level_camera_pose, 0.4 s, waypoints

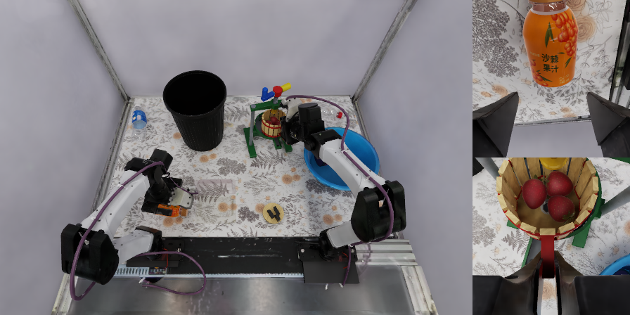R 172 771 564, -36 61 71, 89 1 45, 12. L -284 860 336, 5 100 -1, -19 0 -98, 80. Camera 961, -1 86 51, 100 1 0
R543693391464561571589501545012 L429715334505600499481500402080

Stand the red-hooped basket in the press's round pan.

R542693394464558573590500544000 L429715334504600499481500402080
